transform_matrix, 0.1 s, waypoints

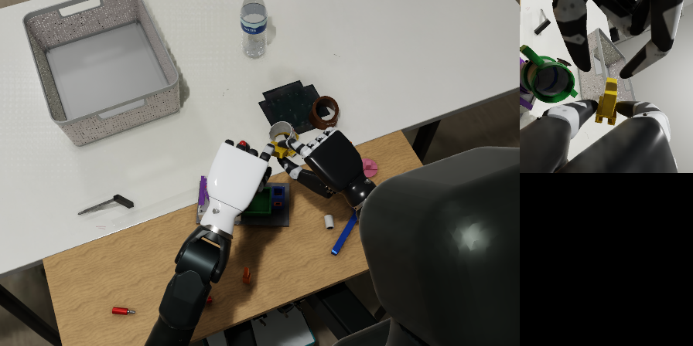R 459 -43 248, 72 65 -24, 44 -16 88, 17, tips -21 56 216, -15 90 209, -21 60 145, -42 70 137, -64 81 133. L 438 -18 262, 33 -80 -50, 48 -32 82, 26, tips 24 93 185, 18 141 182, 26 99 132, 45 106 120, 66 117 112. Camera -4 184 1107, 44 -18 -88, -38 -93 0
right matrix: -0.532 0.439 0.724 0.459 0.747 -0.159 0.646 -0.043 0.399 0.884 -0.244 0.248; gripper: 0.017; thumb: -0.021 0.056 0.216; index: -0.015 0.090 0.209; middle: -0.021 0.060 0.145; ring: -0.042 0.070 0.137; little: -0.064 0.081 0.133
left matrix: 0.815 0.476 0.329 0.438 0.509 -0.318 -0.800 -0.018 -0.276 0.820 -0.502 0.262; gripper: 0.026; thumb: 0.024 0.093 0.185; index: 0.018 0.141 0.182; middle: 0.026 0.099 0.132; ring: 0.045 0.106 0.120; little: 0.066 0.117 0.112

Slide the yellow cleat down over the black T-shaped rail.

right matrix: -0.527 0.444 0.725 0.459 0.750 -0.159 0.642 -0.043 0.401 0.882 -0.249 0.247; gripper: 0.000
left matrix: 0.815 0.477 0.330 0.454 0.511 -0.320 -0.798 -0.025 -0.275 0.818 -0.505 0.257; gripper: 0.022; index: 0.017 0.142 0.182
